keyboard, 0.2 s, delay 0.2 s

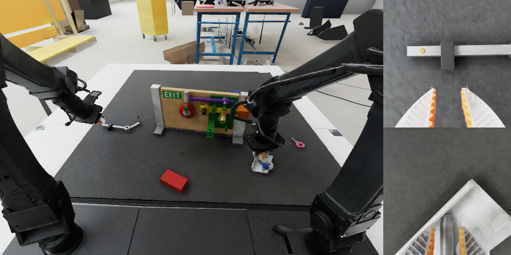R 235 452 379, 12 99 -2, 97 -11 21, 19. L -362 416 528, 10 87 49, 98 1 -21, 18. Camera 487, 0 65 76, 100 0 0

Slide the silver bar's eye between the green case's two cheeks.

R> x1
